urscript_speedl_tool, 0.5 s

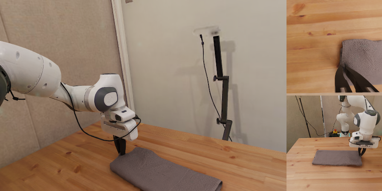R -148 455 783, 0 100 -2, 72 -1 -70, 9. Camera 500, -3 27 96, 99 12 0

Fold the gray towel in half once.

speedl(in_tool([0.000, 0.094, -0.166, 0.23, 0.01, 0.00]), a=5)
rq_move(255)
